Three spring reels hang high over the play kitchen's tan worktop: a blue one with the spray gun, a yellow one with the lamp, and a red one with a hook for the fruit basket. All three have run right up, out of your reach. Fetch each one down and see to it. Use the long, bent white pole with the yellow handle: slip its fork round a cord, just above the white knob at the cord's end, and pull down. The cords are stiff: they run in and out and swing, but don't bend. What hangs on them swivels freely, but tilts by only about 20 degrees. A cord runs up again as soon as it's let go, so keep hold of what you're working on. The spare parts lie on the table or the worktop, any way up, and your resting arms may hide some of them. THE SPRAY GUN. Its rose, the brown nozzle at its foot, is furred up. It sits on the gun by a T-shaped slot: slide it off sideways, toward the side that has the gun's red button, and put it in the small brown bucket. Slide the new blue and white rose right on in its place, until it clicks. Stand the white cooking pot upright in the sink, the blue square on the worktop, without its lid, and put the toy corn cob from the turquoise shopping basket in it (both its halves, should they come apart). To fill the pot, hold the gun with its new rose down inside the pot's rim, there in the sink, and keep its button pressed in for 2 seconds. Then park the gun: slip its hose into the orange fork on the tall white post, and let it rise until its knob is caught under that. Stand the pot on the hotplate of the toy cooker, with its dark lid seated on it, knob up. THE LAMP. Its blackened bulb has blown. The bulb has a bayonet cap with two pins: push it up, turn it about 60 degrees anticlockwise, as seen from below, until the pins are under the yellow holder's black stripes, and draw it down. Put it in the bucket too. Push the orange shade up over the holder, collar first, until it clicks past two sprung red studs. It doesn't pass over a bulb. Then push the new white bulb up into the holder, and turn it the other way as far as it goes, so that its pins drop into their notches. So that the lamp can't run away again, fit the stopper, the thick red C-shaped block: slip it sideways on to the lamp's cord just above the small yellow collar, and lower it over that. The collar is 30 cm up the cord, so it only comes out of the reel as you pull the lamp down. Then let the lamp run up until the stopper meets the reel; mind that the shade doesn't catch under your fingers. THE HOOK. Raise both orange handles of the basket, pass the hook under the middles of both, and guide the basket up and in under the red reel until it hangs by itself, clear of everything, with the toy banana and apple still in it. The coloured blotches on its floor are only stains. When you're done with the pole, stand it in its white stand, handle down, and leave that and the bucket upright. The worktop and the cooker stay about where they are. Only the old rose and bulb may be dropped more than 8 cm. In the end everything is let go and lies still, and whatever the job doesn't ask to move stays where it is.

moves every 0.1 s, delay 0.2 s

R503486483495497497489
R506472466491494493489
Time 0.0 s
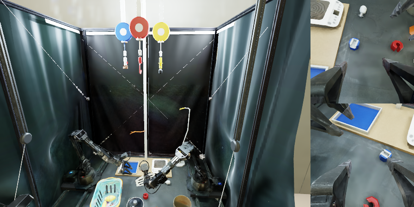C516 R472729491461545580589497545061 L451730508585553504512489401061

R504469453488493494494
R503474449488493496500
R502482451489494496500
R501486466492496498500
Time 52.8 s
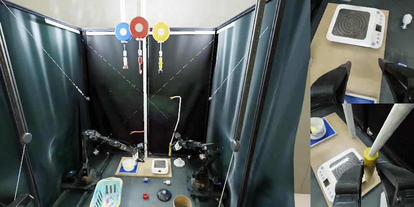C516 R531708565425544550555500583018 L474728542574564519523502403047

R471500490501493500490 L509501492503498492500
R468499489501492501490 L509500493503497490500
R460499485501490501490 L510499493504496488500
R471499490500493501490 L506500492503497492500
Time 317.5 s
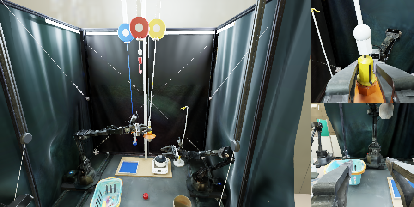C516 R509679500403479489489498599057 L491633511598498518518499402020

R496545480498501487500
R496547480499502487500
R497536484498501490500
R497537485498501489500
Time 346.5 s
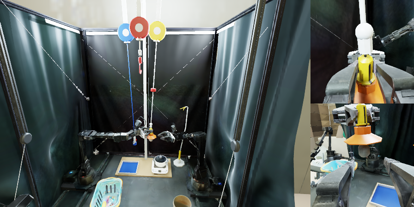C516 R506673549412474461460498592050 L492651542586498552552501414020

R495506494498496503500 L500486502
R497503494499497502500 L499489501
R498501494499497502500 L500493501
R499500495 L500495500
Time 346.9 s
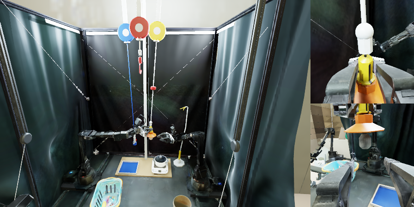C516 R504675549413472460458498591050 L492647542585498553553500415020

R499500494 L500496501
R499499494 L500496500
R500498494 L501497500
R500499495 L500496500
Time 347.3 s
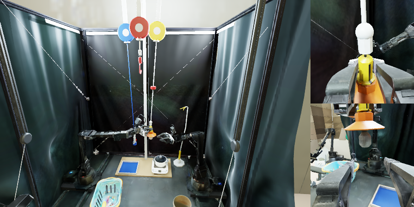C516 R504675549413471459458498591050 L492647542585498553553500415020

R500500497 L501498500
hold
hold
hold
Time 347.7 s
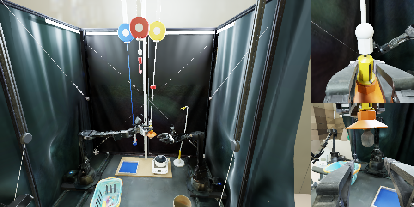C516 R504675547414470458456498590050 L492646542585497553553500415020

hold
R488494494500498499500
R477489490500497499500
R474487489500497499500
R477487490
R480488492
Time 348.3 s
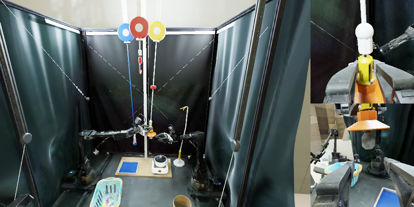C516 R500674545415471456454499589050 L492645542585497553553500415020

R483488492501499500500
R486488492
R489489494
R491489496
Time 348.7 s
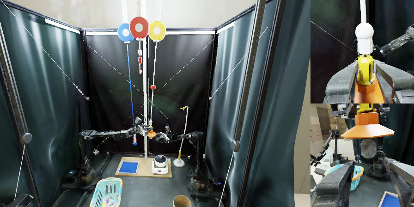C516 R492672542416471455453501588050 L492646542585497553553500415020

R495491497
R496491497
R495491496
R494489495
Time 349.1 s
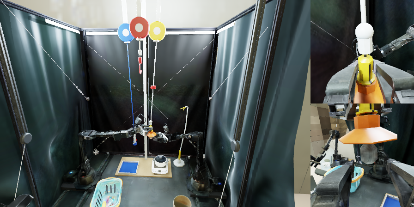C516 R489671541416471454452501588050 L492646542585497553553500415020

R494489495
R496490496
R498491498
R500491500
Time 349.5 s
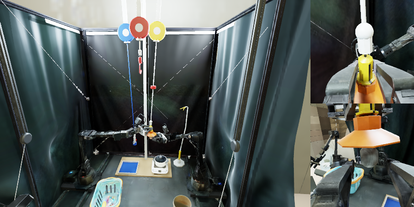C516 R487670540416471455452501588050 L492646542585497553553500415020

R501491500502500501460
R501491500502500501460
R501492499502500501463
R501495500502500501472
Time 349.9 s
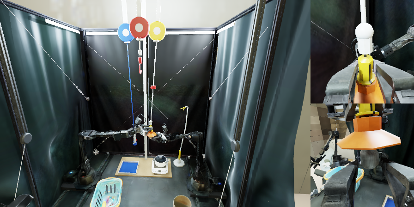C516 R487670540416471454452501588033 L492646542585497553553500415020

R501496500502500501472
R501498500501500501472
R501498500
R501498499
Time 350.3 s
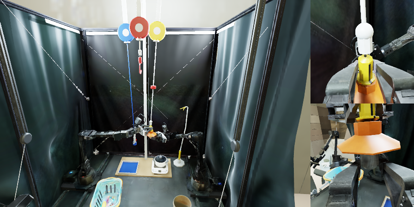C516 R487668540416472454452499588029 L492646542585497553553500415020

R501498499
hold
L500501500500499501537
L500501500500499500537
L500499499500500500530
R498504502 L500497498500501499511
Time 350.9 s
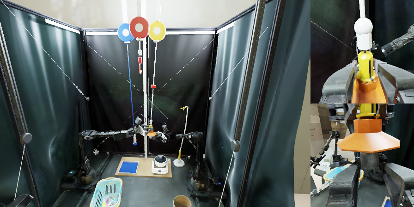C516 R487667539416471454452498588029 L492646543585498553553501415036

R498505502 L500498499
R498505502 L499498498
R498505502 L499498499
R498505502 L499498499
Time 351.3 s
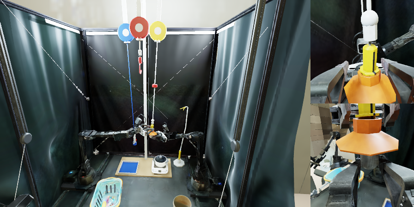C516 R487667539417471453452498588029 L492646543585498553553501415056

R499504502 L499499499
R500502501 L499499499
hold
hold
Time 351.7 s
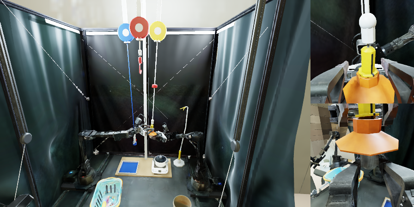C516 R487667539416471454452498588029 L492646543585498553553501415056

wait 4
L488501491
L475501483
L478499482
L477500479
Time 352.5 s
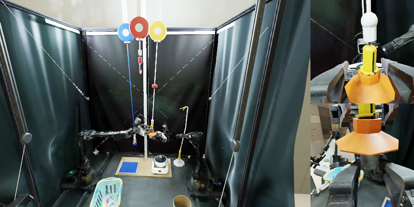C516 R487668539416471454452498588029 L489646542584498554554501416056

L473503479
L478502484
R499485500500503499490 L489507482500505500460
R498470499500506498490 L499515480500510499460
